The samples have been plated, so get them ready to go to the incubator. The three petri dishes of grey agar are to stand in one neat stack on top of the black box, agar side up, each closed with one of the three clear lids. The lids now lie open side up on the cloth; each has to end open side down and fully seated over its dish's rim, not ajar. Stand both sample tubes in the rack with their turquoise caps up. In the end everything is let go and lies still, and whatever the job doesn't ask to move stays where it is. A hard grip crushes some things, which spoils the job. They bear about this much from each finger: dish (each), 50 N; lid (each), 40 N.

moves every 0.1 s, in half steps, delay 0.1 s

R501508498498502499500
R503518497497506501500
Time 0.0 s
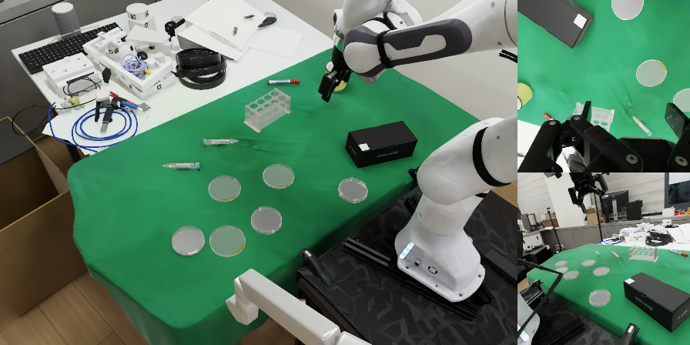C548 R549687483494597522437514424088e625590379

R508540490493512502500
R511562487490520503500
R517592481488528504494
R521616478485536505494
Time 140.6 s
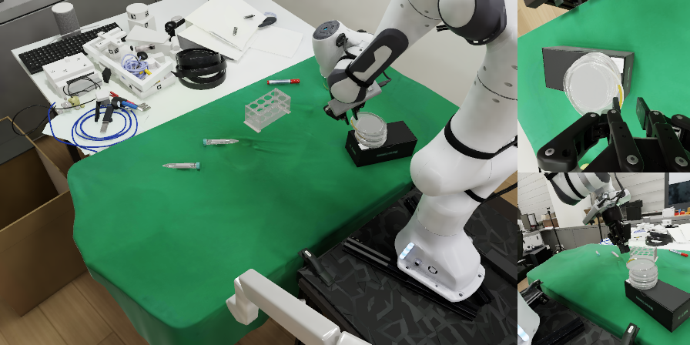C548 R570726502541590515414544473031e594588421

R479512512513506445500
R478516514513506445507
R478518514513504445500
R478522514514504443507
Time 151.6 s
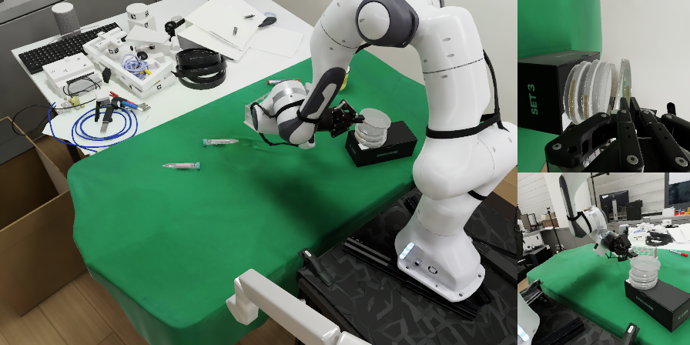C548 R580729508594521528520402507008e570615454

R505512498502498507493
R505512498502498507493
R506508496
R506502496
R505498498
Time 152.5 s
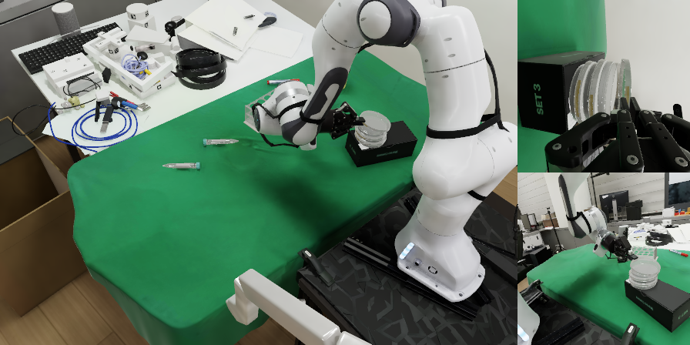C548 R581731508593524529523403507008e571614454

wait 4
R498502499
R496502501
R492504499
R490504499499500497493
R488508498500500494493
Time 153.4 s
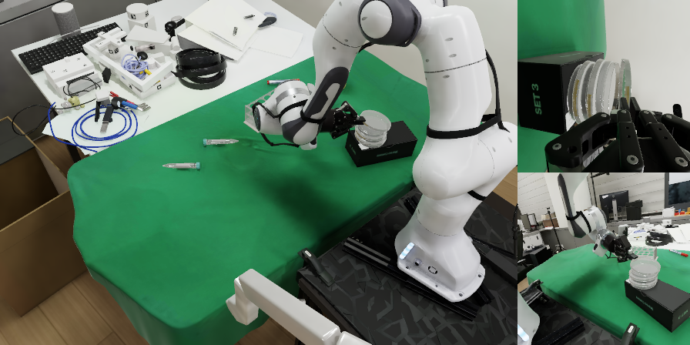C548 R581731507593524529523403507008e571614454

R488510498501502492493
R490514499503502486493
R491516501504502482493
R490516503505504479493
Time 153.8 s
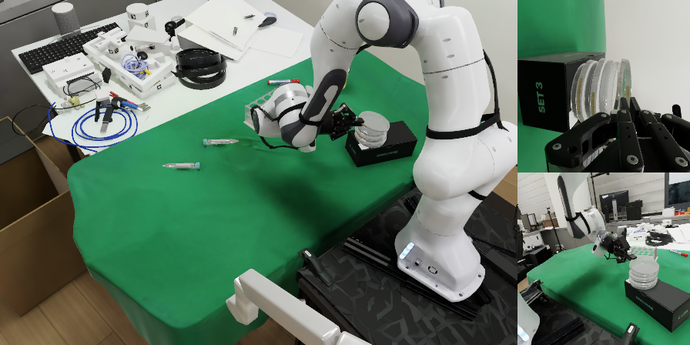C548 R580732507593521530520402506008e568616454

R490518505505504479493
R490516505505504480493
R491514507506502483493
R492508506505502487493
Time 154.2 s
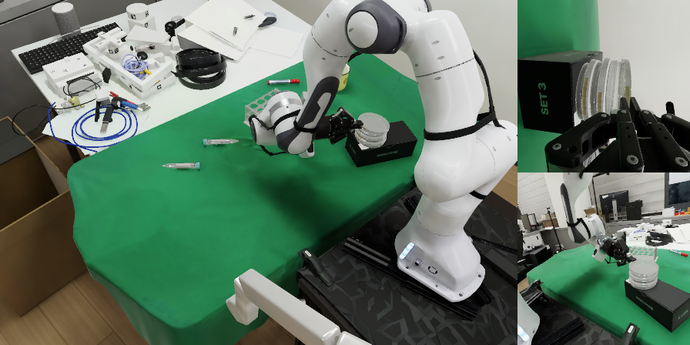C548 R580734506594514530513401504008e565620456

R494508506503502491493
R495504507503502492514
R494502506503502492508
R494502504500502494507
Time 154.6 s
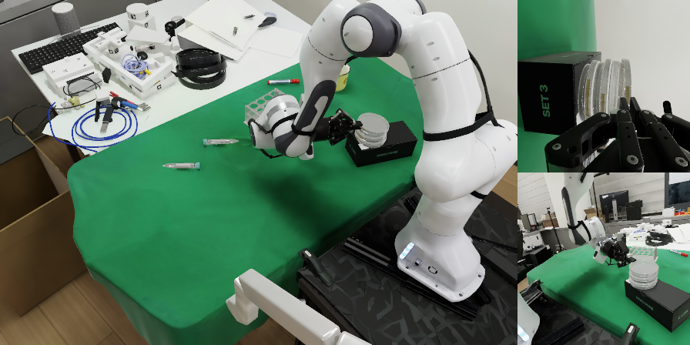C548 R580735507595512530512401504012e564623456

R495502502500502494500
R496502501
R497500501
hold
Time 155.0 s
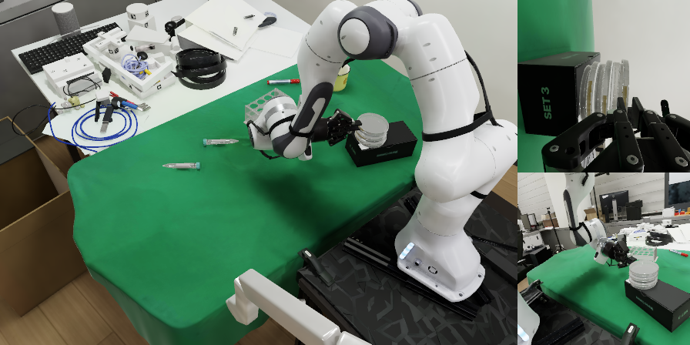C548 R579735507595510529509400503015e563625457

hold
R500496500
R500496500
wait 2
R499496497
R496496499
R492496497
R487496495
R472494490
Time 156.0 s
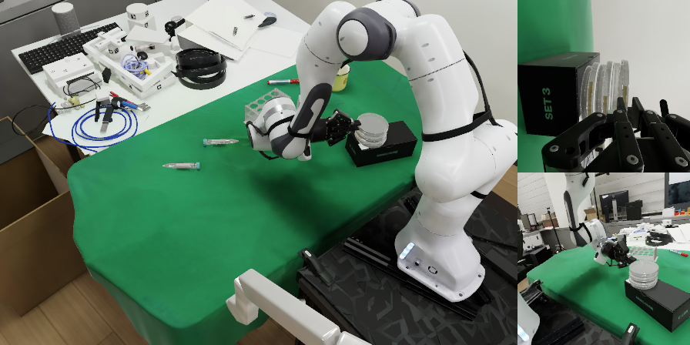C548 R578735507595509529509400503015e562625457

R457492485
R453462482
R457436478
R469428479497506501500
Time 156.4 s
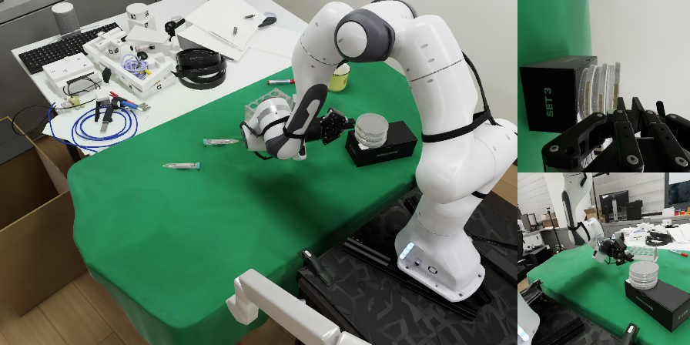C548 R572731507594508532508400502015e561624455

R479428480497506503500
R491450482497506503500
R500472481495506502500
R507490481495506502500
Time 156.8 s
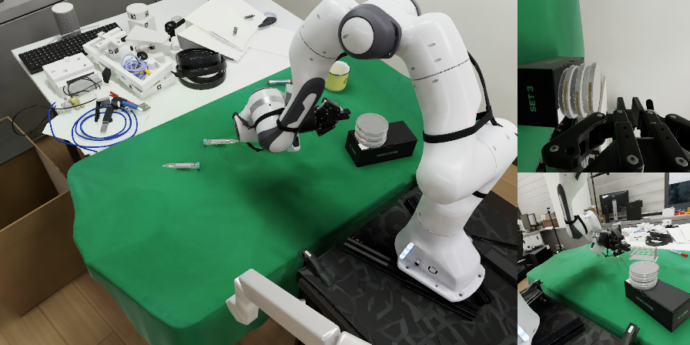C548 R568722507595508531508400501015e561620452

R509500480495506502500
R511502481495504502500
R511500481495504502500
R508500484
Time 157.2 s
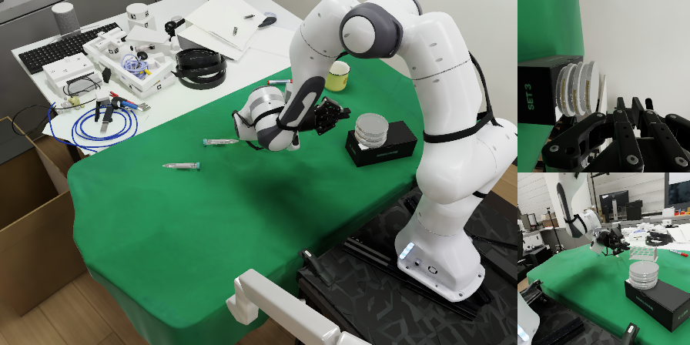C548 R568722506595508531508400502015e561620452

R506498489
R501498496
hold
R499504502
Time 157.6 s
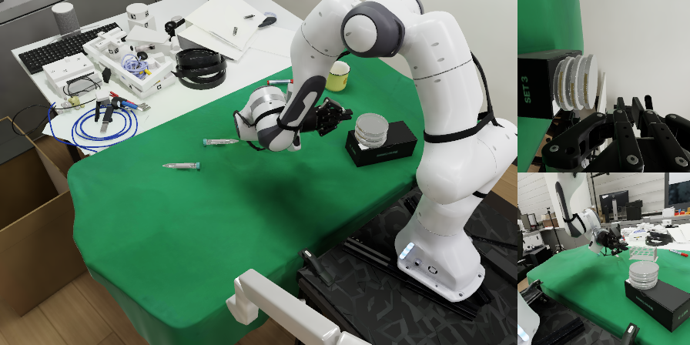C548 R569722504595509529508400503015e562619451

R499508502
R501508503
R501506503
R501504503
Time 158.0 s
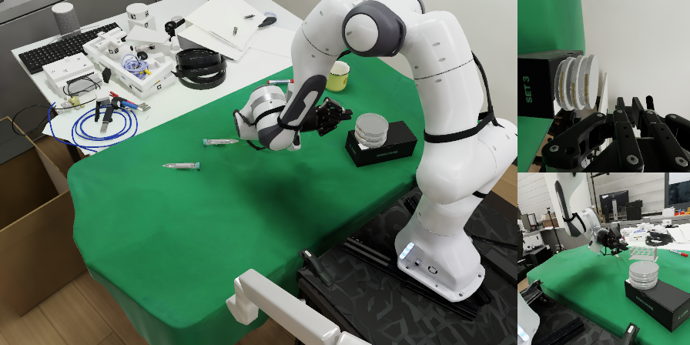C548 R569722504595510529509400503015e562618451

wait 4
R484502498
R469504498503500503500
R446510496512502515500
R425516495520504526500
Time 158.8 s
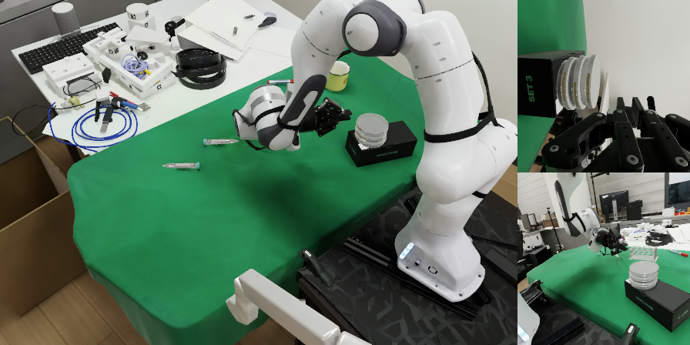C548 R567723504595512530512401503015e562618451

R397526491532510543500
R379532487538514556500
R363536486543520566500
R355534485547524572500
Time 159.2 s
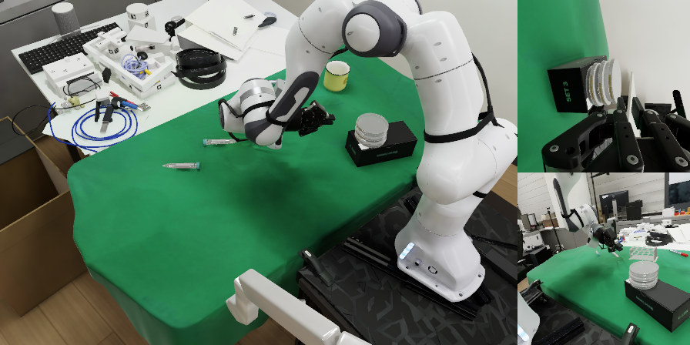C548 R551728502590532529537408488015e561617449

R352534486547530572507
R352536486546536573507
R353540484542542572511
R353544484539546571506
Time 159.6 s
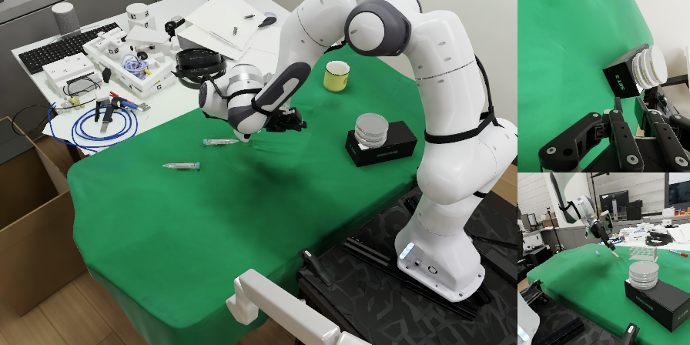C548 R531733500578556527562429467023e561616447

R353544484535550570509
R353546484530554570500
R353548484525558568508
R352550486521562567505
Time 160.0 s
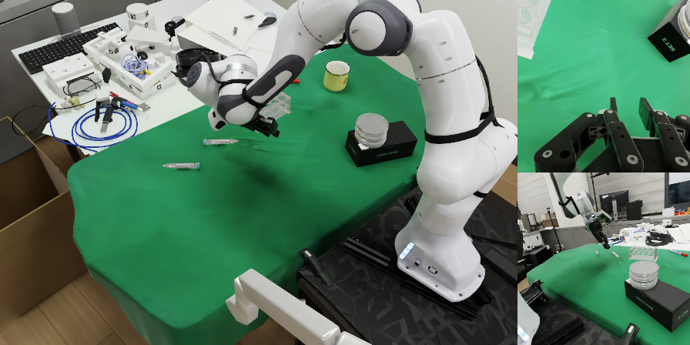C548 R506739498555581522572467439034e560616447

R350554486515566565508
R350558486511568565500
R350562486503570563500
R350564486500570561500
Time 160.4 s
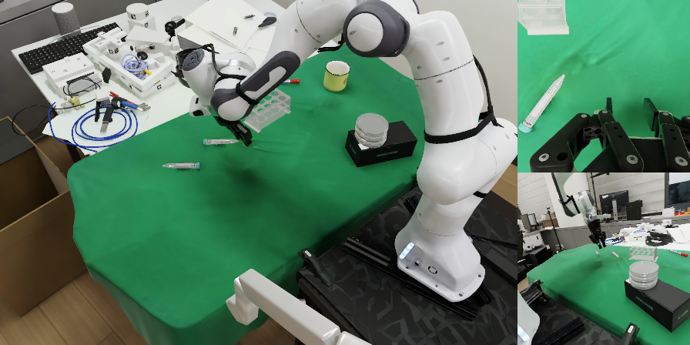C548 R487744495532593516560493420042e560618448

R354564487494570559500
R356564488489568555500
R372560489485562548500
R389554491484554541500
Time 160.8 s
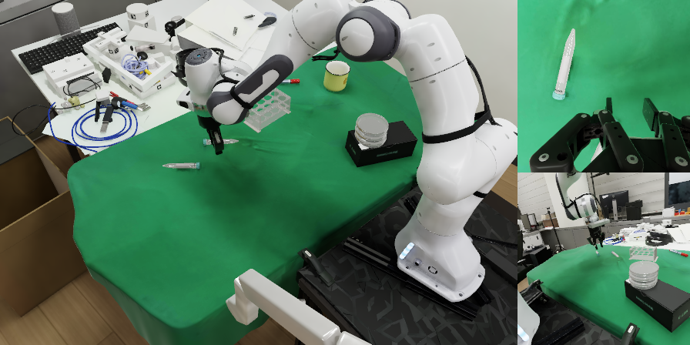C548 R466751493505600508531506405042e558623452

R409548493484544533500
R422544494486538527500
R440538496487530519500
R451534495489524513500
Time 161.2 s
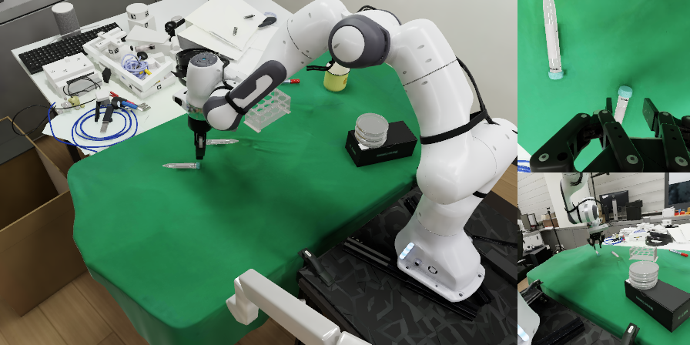C548 R453755492488599503510504401042e556630455

R467528497491516507500
R480524497494512504500
R488520498496508501500
R492520497496506501500
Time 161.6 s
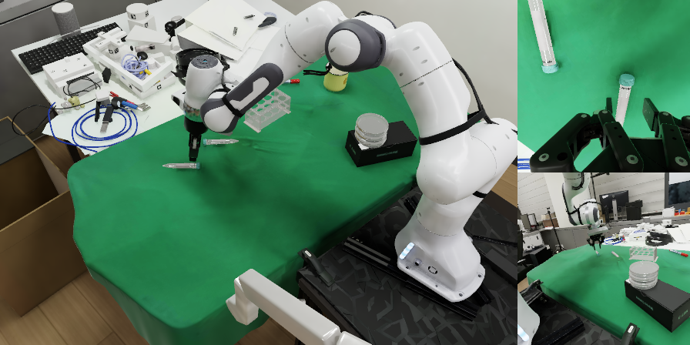C548 R449756492483599501503501400042e555633456

R493520495496506499500
R495520496496506499500
R495520496
R497514497
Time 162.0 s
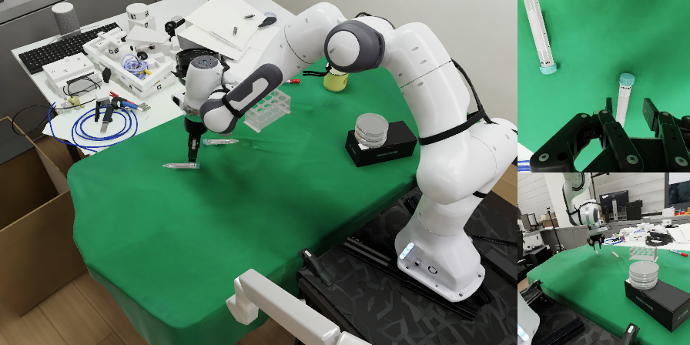C548 R448758492483598500501500400042e554634456

R496508499
hold
hold
R503496499
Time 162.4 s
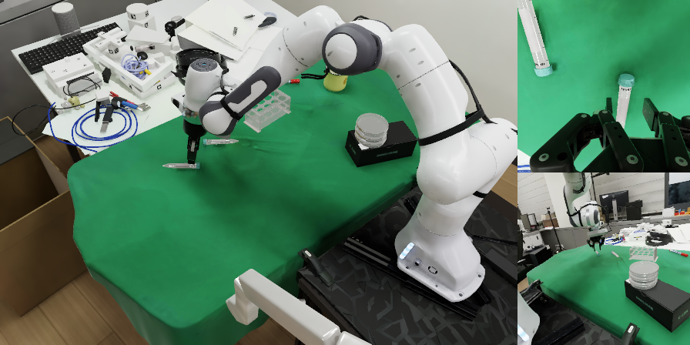C548 R447759491482598499500499400042e554635456

R506496500
R508498501
R508498503
R508498503
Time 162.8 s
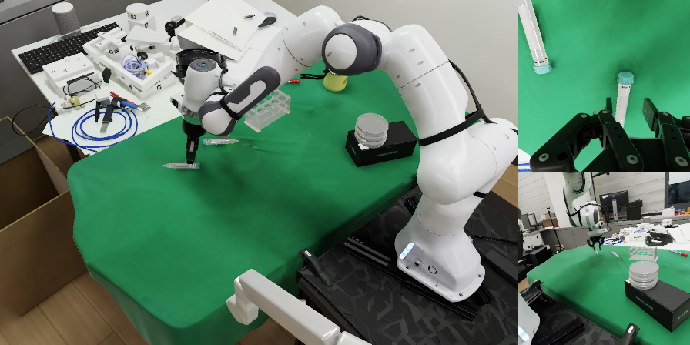C548 R447759491482598499500499400042e553636456

R506498502
R506496502
R504496499
R503496499
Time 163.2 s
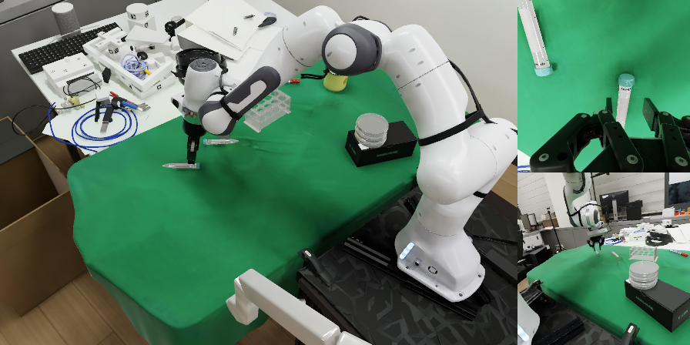C548 R447759491483599499500499400042e553636456

R503496499
R503496499
hold
hold
hold
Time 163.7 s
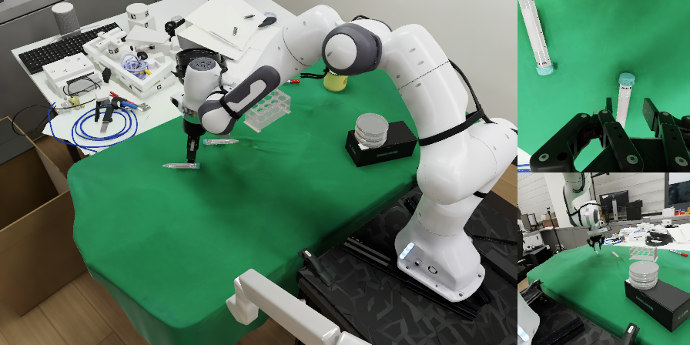C548 R447759492483599500500500400042e553635456

R503502497
R503502497
R501504496
R501508498
R498514499
R494522500
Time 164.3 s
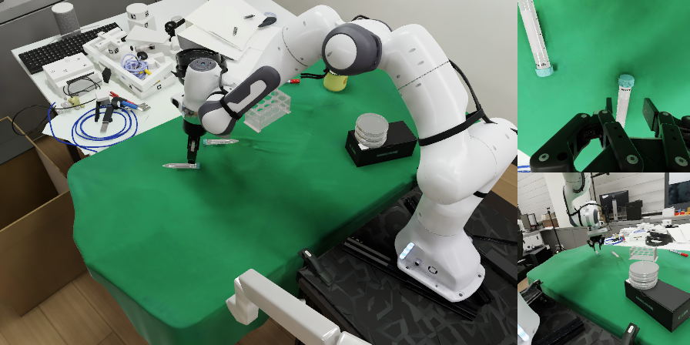C548 R448759491484599500500500400042e553635456

R490530499499502502500
R485538499
R483544500501504504500
R478546503501506504500
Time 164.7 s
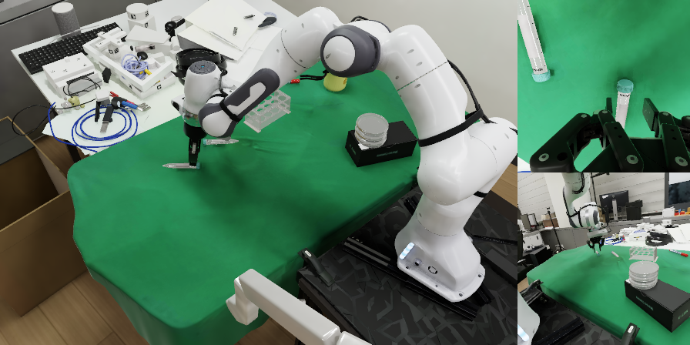C548 R449762491486599500500500400042e552636455

R473542505500506506500
R470536508502504507500
R469526510502504507500
R471520511502502507500
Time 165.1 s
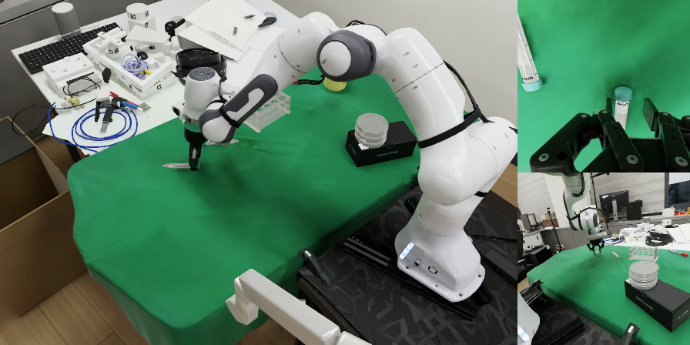C548 R449766490486599500499500400042e551638455

R473516510502502507500
R475514510500502506500
R478514509500502506500
R478514509500502506500
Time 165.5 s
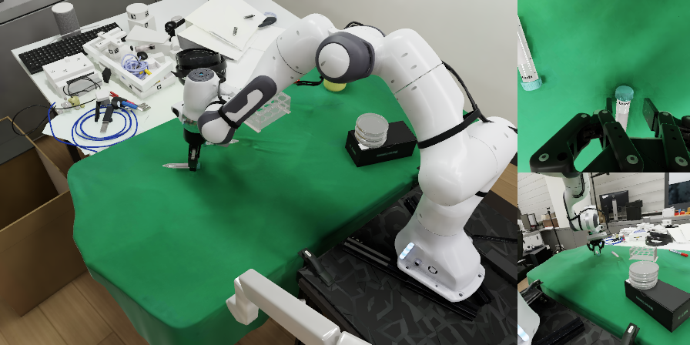C548 R448766490486599500498500400042e550639455

R479514505500502506500
R484512503
R489506500
R494500500
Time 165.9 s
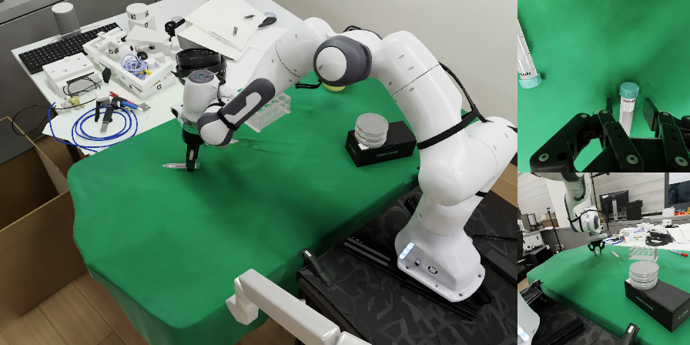C548 R446768491484599500497500400042e550642455

R498496499
R500494500
R503496499
R504496499
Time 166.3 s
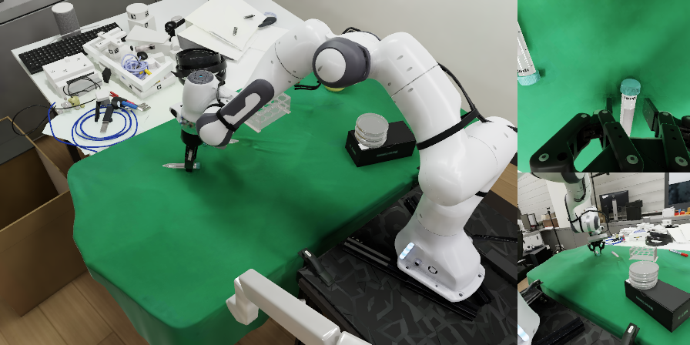C548 R445768491483599500497500400042e549643456

R506498500
R506498500
R506498500
R506498500
R506498500
R506498500500498500460
R506498500500500500460
R505498498500500500462
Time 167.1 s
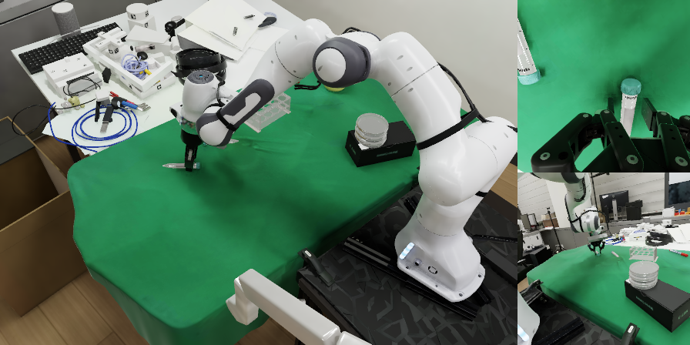C548 R445768492483598500497500400028e550642456

R506498496500500500472
R504498495500500500481
R503498497500500500485
R503498499500500500485
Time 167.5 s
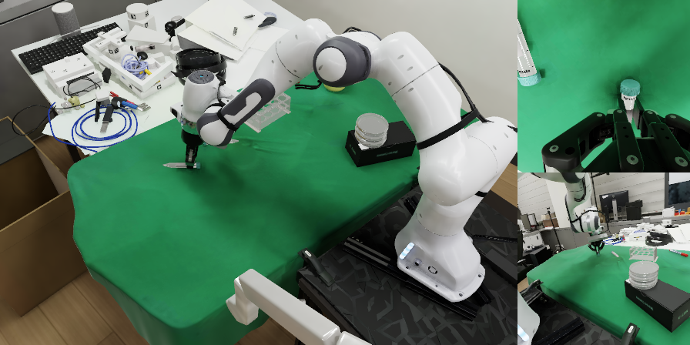C548 R445768491483599500497500400015e550642456

R500498500500500500485
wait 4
R505486504503500499490
R509474510
R524456521511494487490
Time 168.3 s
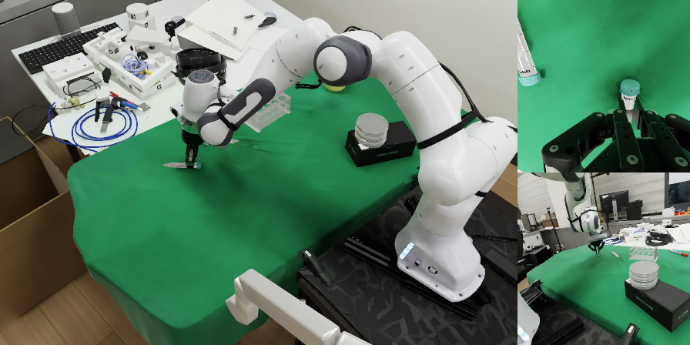C548 R446767491483599501497500400015e550640455

R537444532518488479490
R558432546525482464490
R570424554533480454490
R578420561535478449490
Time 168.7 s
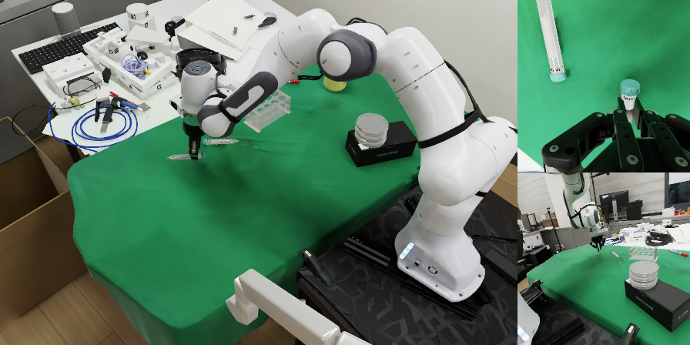C548 R451760497492599508503508400015e551636453

R579418564536476447490
R578422568533474444490
R577426571531474443490
R575430575529474442490
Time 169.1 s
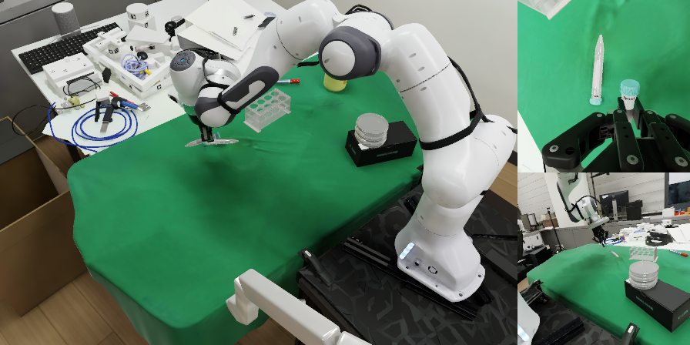C548 R464748506516595525517523404015e550629447

R573434576527474442490
R571436576524476438490
R569438575522478438490
R567440574520478437490
